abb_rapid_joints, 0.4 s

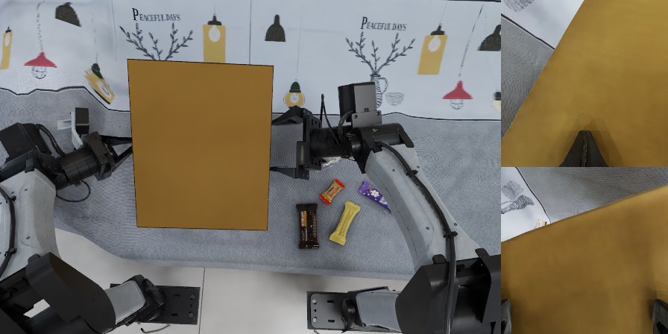R joints 10 90 68 -40 -54 106, 323 -35 188, 12 85 -51, -97 -1 -26, 93. L joints 35 84 59 -48 67 -3, 318 262 188, 61 -69 -38, 6 -44 89, 0. Camera 52 8 806, 34 1 -94, 4 -100 0
T_ROB_R: MoveAbsJ [10.1,90.4,68.0,-39.7,-54.5,105.6], vmax, fine, tool0;
T_ROB_R: g_MoveTo 93.4;
T_ROB_L: MoveAbsJ [34.6,84.3,58.7,-48.2,66.7,-3.0], vmax, fine, tool0;
T_ROB_L: g_MoveTo 0.0;

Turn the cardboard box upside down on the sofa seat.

T_ROB_R: MoveAbsJ [10.3,100.7,75.9,-55.5,-66.3,102.6], vmax, fine, tool0;
T_ROB_R: g_MoveTo 93.2;
T_ROB_L: MoveAbsJ [28.9,84.6,48.8,-41.7,73.0,-2.9], vmax, fine, tool0;
